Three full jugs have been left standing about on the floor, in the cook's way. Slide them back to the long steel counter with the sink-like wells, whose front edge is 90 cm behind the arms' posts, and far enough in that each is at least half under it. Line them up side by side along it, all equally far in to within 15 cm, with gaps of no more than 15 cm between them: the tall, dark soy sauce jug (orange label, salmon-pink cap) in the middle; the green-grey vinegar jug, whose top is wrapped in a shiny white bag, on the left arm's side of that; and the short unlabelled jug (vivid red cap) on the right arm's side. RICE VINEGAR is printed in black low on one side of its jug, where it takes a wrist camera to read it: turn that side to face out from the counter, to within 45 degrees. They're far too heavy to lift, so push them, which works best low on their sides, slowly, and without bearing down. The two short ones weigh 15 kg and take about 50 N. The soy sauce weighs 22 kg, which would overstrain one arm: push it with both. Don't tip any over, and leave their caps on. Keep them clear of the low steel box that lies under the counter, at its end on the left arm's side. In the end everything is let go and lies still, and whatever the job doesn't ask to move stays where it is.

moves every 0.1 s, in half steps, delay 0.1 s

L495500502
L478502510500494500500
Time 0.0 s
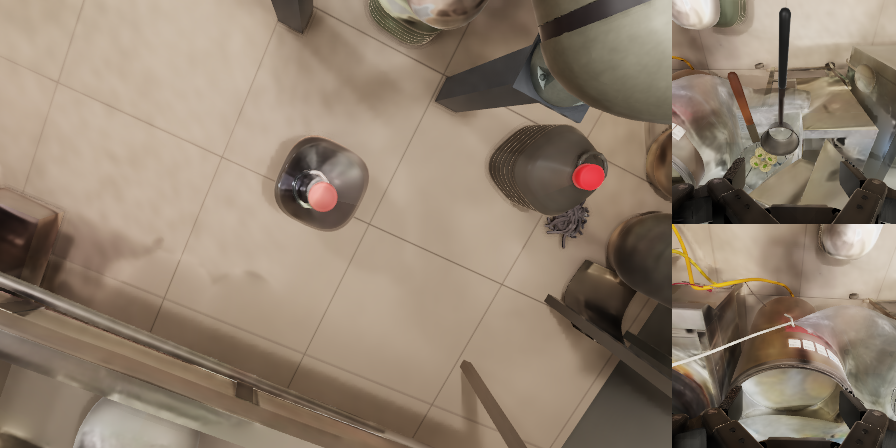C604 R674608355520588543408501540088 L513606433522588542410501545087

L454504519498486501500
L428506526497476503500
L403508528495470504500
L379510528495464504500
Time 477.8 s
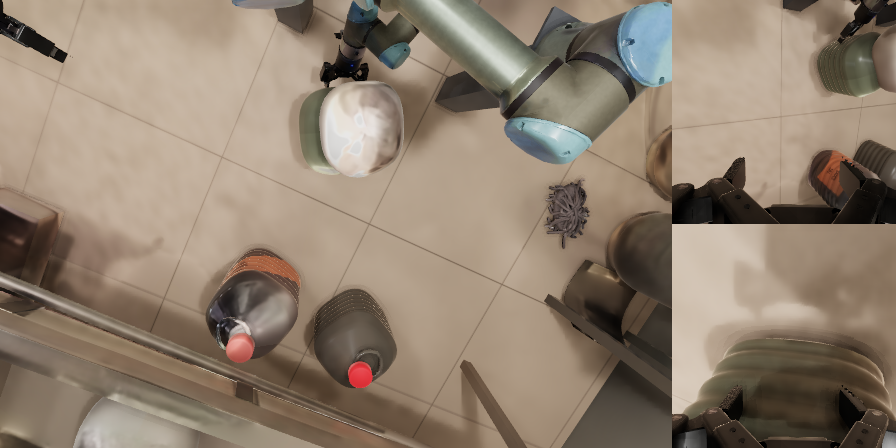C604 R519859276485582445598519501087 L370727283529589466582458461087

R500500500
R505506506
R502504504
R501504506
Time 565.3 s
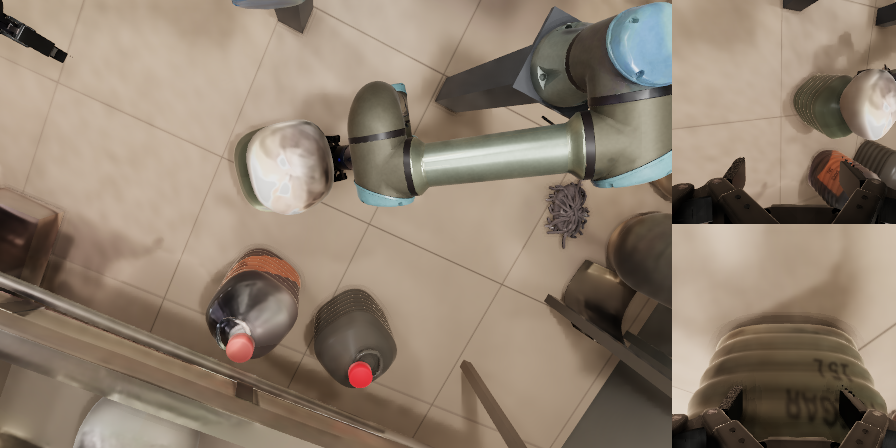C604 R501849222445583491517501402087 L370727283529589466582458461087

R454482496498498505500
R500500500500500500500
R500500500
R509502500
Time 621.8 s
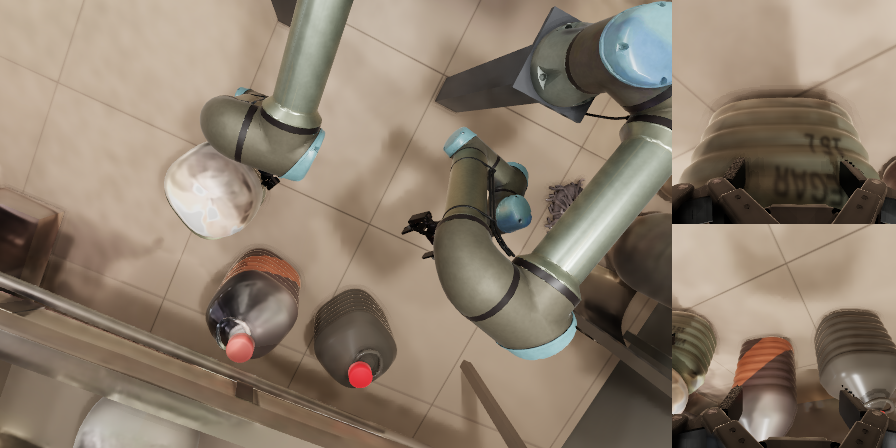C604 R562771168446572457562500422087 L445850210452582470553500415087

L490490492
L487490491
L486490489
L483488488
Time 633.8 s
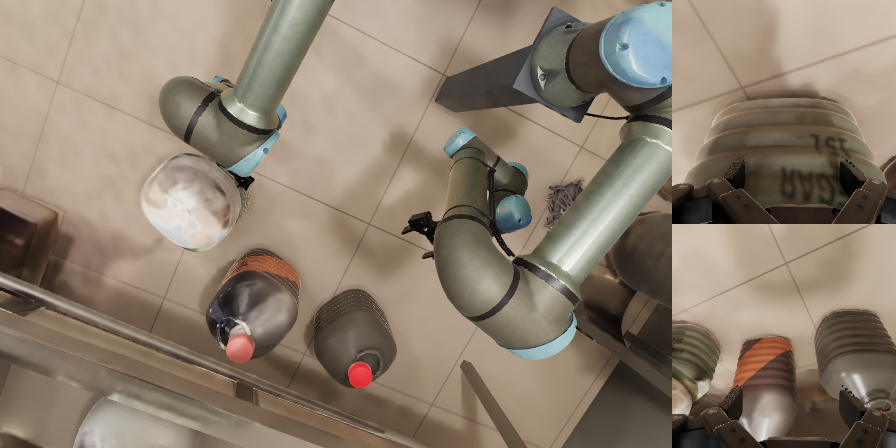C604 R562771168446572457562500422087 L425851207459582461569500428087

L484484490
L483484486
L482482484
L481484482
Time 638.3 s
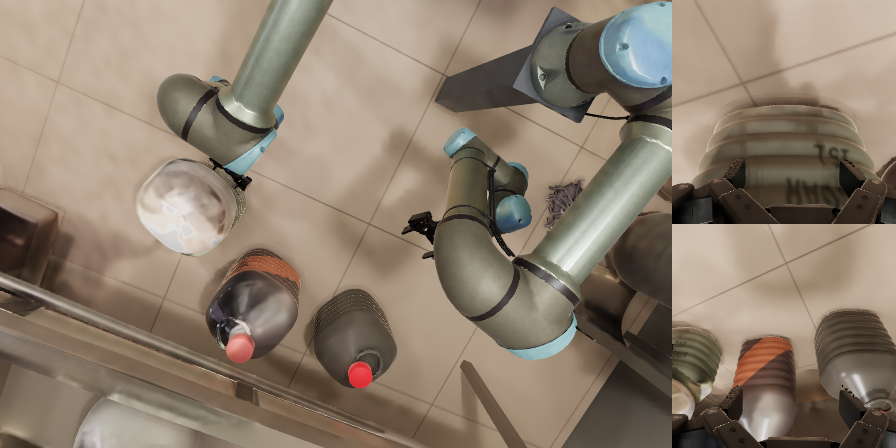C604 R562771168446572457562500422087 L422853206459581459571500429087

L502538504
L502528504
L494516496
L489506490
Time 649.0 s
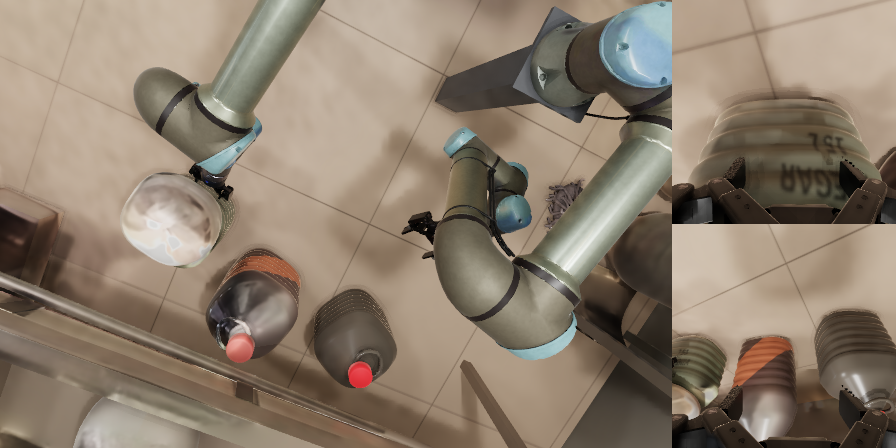C604 R562771168446572457562500422087 L409849197465583456578500437087

L506532508494500505500
L506532508495500504500
L505526506
L502528504
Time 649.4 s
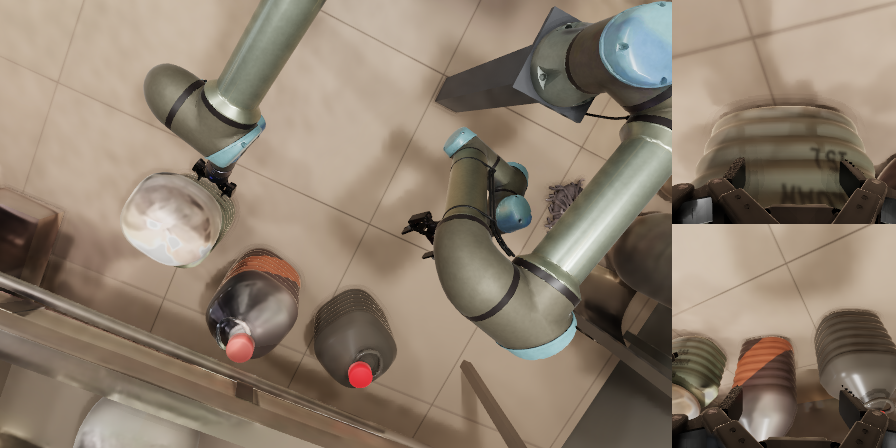C604 R562771168446572457562500422087 L410854198463580454578500437087

L499530503
L499536503
L499536503
L492522493
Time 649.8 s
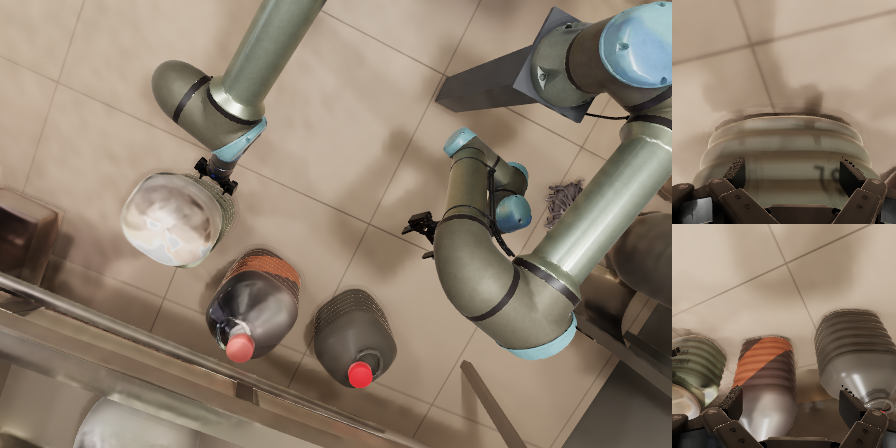C604 R562771168446572457562500422087 L409860199462580453578500437087

L486510484
L489502485
L487492486
L483484488
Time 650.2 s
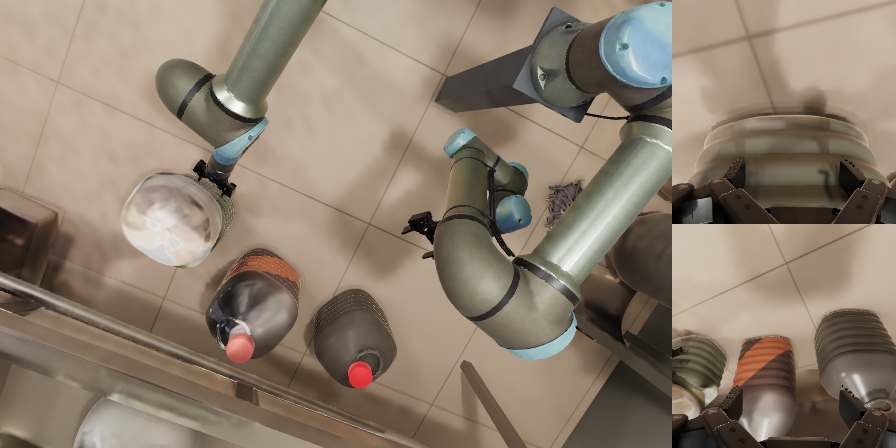C604 R562771168446572457562500422087 L408862196463580453578500437087

L483482486
L486486489
L491488491
L489486490
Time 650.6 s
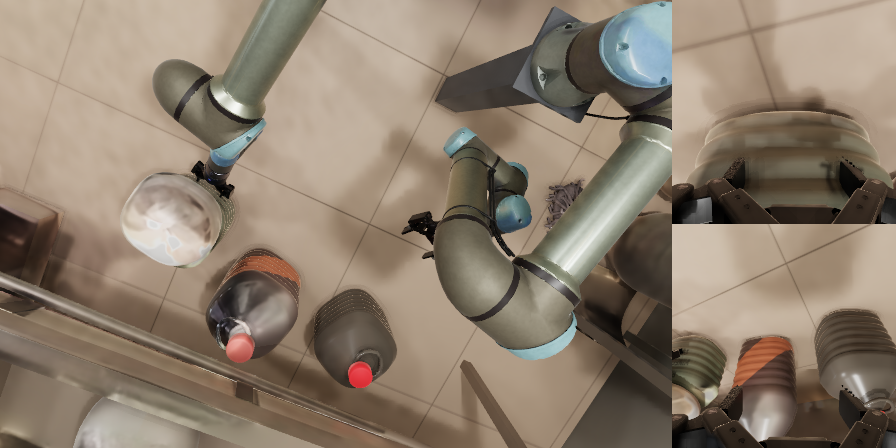C604 R562771168446572457562500422087 L406861196463581454578500437087

L488486488
L488486488
L485484487
L485482487
L484480485
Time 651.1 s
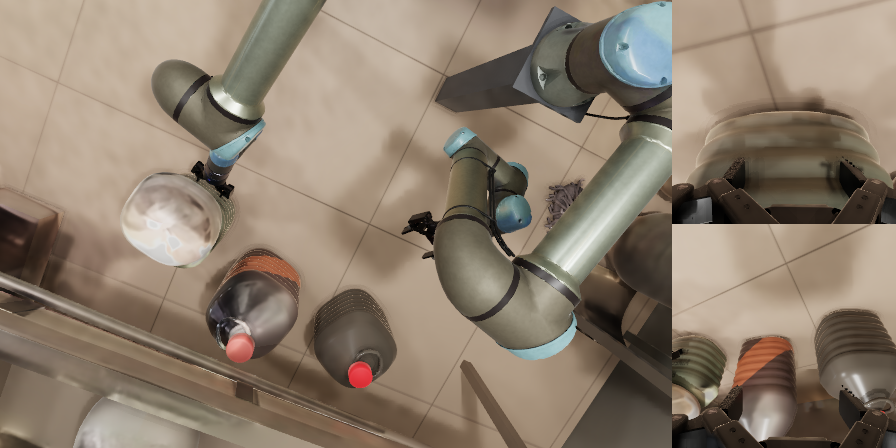C604 R562771168446572457562500422087 L406860196464581454578500437087

L482480484
L482480484
L481480482
L481478482
L480478480495500504500
L480478480495500504500
L479478479495500504500
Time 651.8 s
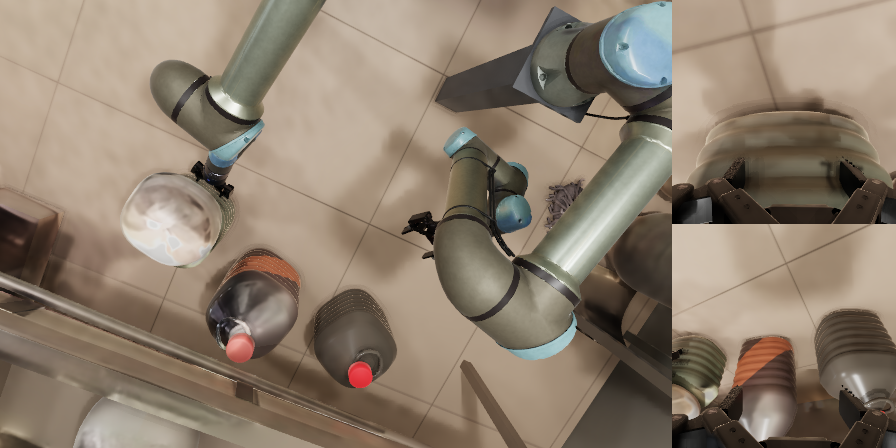C604 R562771168446572457562500422087 L406860196464581455578500437087

L482478480495500504500
L477474473495500504500
L478476475
L500500500500500500500
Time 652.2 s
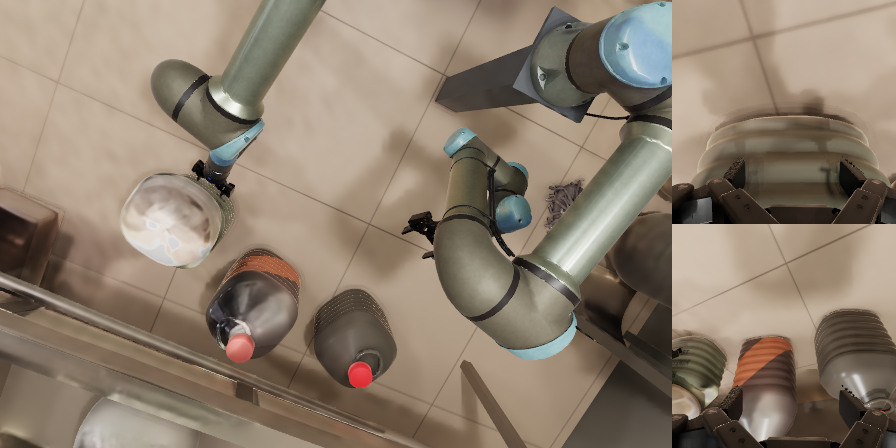C604 R562771168446572457562500422087 L407860197464581455578500437087

L500500500
L504510505
L501508502
L501506502
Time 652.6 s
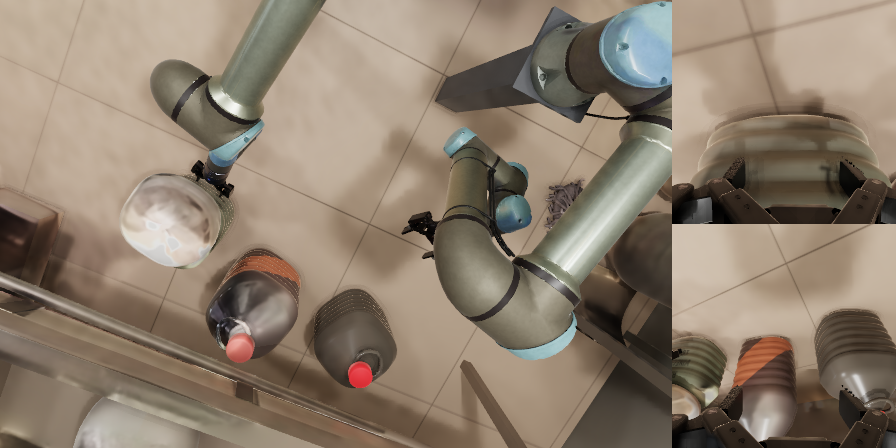C604 R562771168446572457562500422087 L407861197464581455578500437087

L503500503497498503500
L507502501494498505500
L504502500495498504500
L501502497
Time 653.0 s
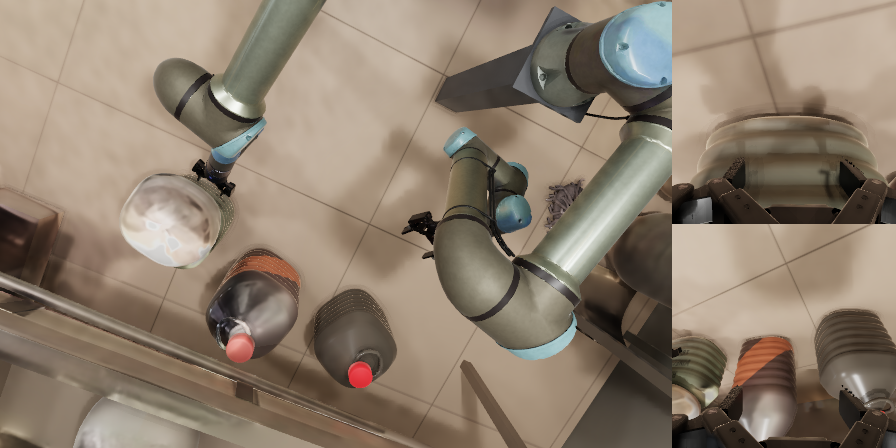C604 R562771168446572457562500422087 L407861197463580453579500438087

L491490491
L481480482
L482480484
L489488490
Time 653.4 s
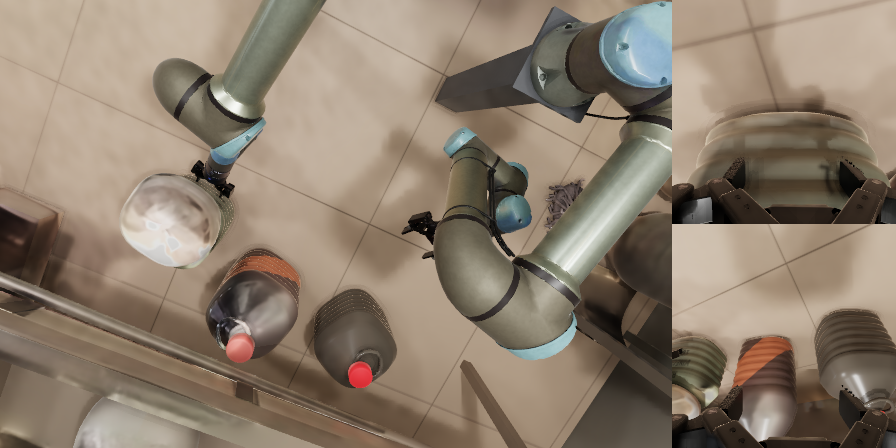C604 R562771168446572457562500422087 L406860195463580453579500438087

L492492493
L491490491
L491490491
L491488489
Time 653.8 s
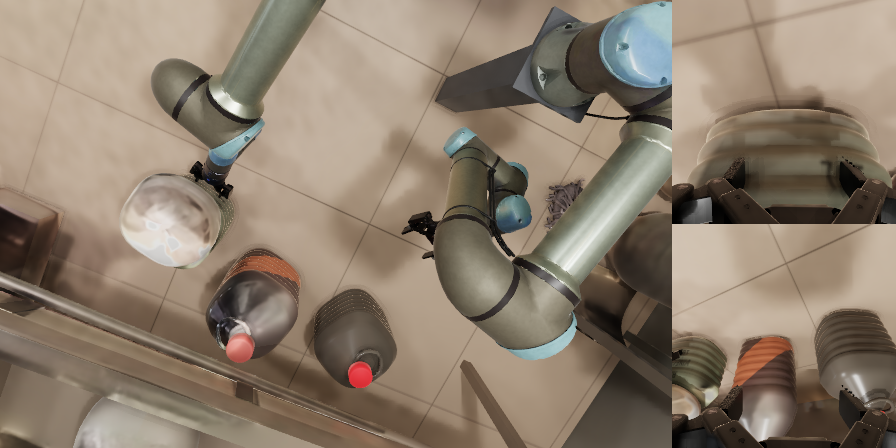C604 R562771168446572457562500422087 L405860195463580453579500438087

L489486490
L488484488
L488482488
L485482487
L484484485
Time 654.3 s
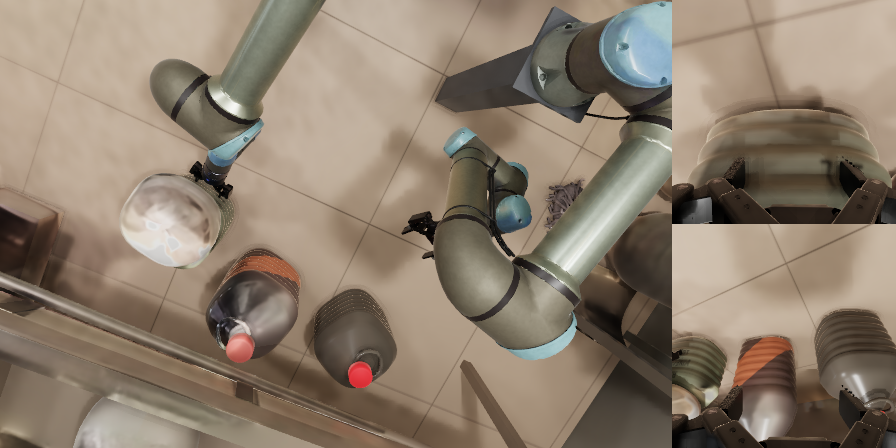C604 R562771168446572457562500422087 L405859195463580453579500438087

L484484483
L484484483
L478478475
L475478474
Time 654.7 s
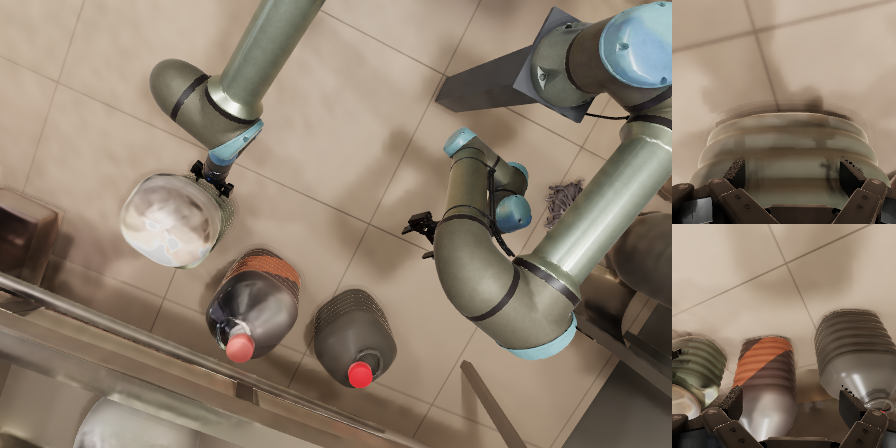C604 R562771168446572457562500422087 L406859196464581453579500438087

L479480477
L478478475
L478480475
L500500500500500500500
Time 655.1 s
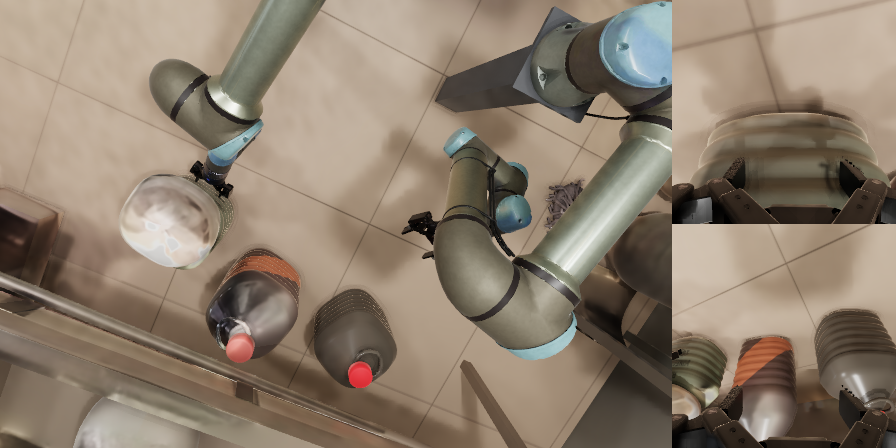C604 R562771168446572457562500422087 L405859196464581454579500438087

L500500500
L505502506
hold
hold
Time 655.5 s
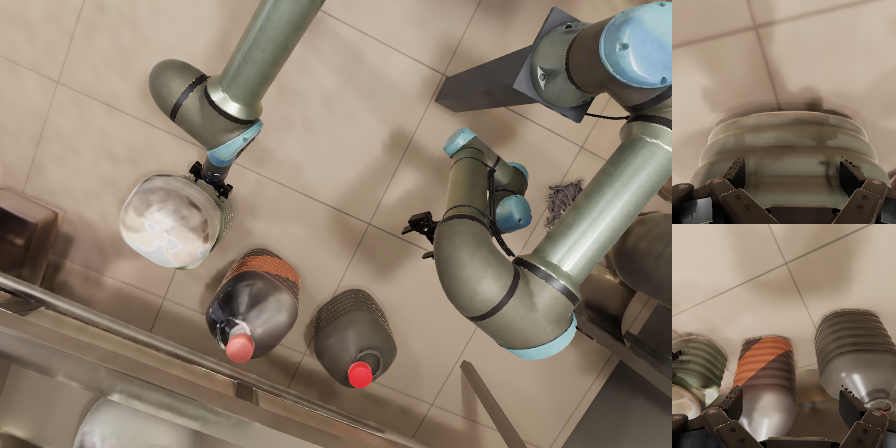C604 R562771168446572457562500422087 L405859196464581454579500438087

L492488493498498501500
L483480486496496502500
L483480486496496502500
L489486490
L488486488
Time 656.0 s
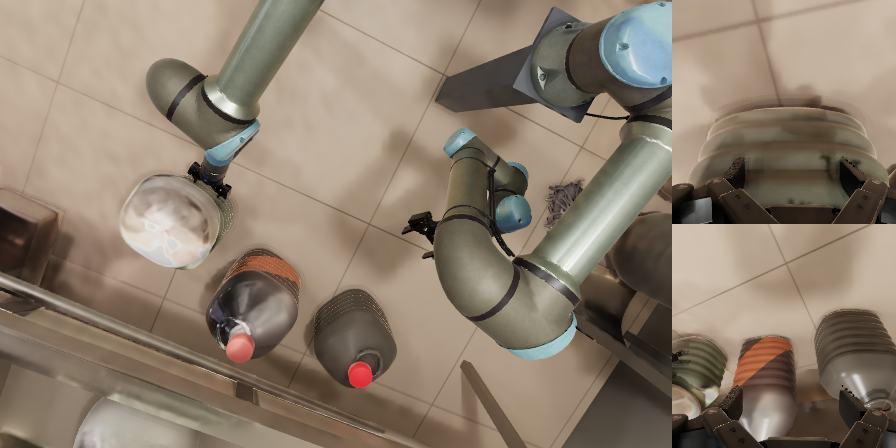C604 R562771168446572457562500422087 L405858195465581452580499440087

L486484489
L485484487
L485482487
L484480485
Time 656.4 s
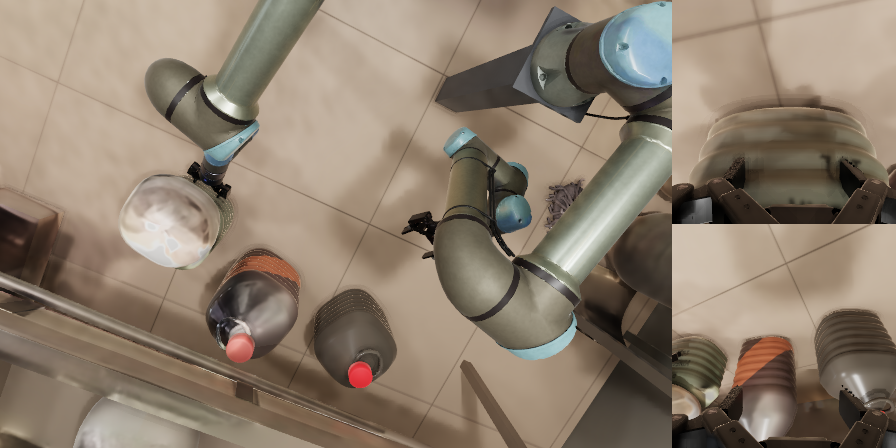C604 R562771168446572457562500422087 L405858195465581453580499440087

L484478485
L482478484
L481478482
L480478480
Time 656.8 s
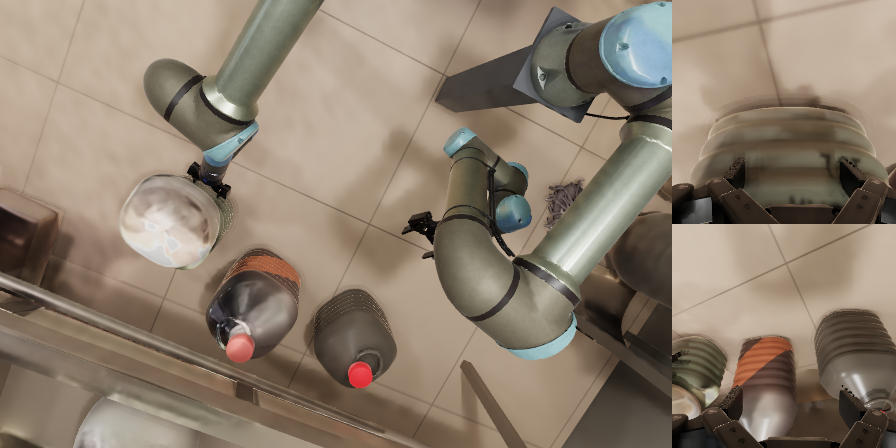C604 R562771168446572457562500422087 L405858195465581453580499440087

L480478480
L480478480495500504500
L480476480495500504500
L479476479495500504500
